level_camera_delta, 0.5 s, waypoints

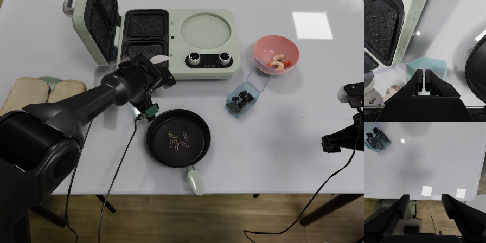R 346 539 236, 6 97 22, 99 -8 9, 70. L -127 638 407, -23 92 32, 49 40 -77, 3. Camera 680, 0 88 47, 100 0 0

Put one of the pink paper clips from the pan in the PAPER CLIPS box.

R500500500 L500500499500500500506
